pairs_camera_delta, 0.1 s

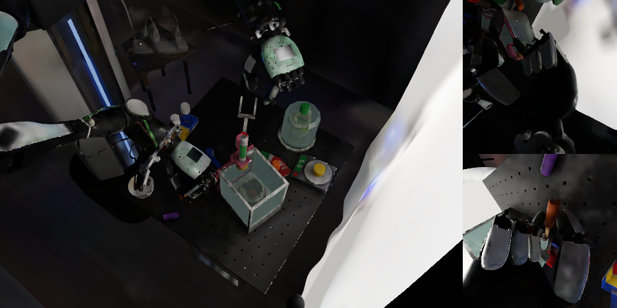R -111 97 950, 14 45 88, -89 -33 31, 17, tips 38 97 70, 44 50 72, 24 75 5, 38 75 -8, 53 71 -22. L 72 -152 927, -52 70 49, 58 71 -41, 35, tips 21 -104 76, 22 -42 78, 16 -73 12, 32 -74 0, 49 -73 -10. Camera 902, 0 -50 -87

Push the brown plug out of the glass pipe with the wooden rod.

R: position x=-4 y=+12 z=-11 rotation rx=-2.5 ry=+6.7 rz=+7.8 grip=-17 thumb thumb_x=+1 thumb_y=-1 thumb_z=-1 index index_x=+0 index_y=+0 index_z=+0 | L: position x=+0 y=+0 z=+0 rotation rx=+0.1 ry=+0.0 rz=+0.0 grip=+5 thumb thumb_x=+0 thumb_y=+0 thumb_z=+0 index index_x=+0 index_y=+0 index_z=+0
